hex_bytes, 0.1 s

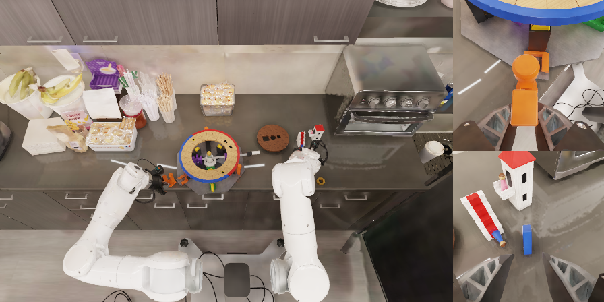R 401 1169 687, 35 73 58, 86 0 -51, 32. L -280 1188 542, 37 87 32, 65 1 -76, 12. Camera 1234, 0 86 51, 100 1 0

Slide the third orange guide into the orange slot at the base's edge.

80080080080080080098881381C8137F1800814FFF
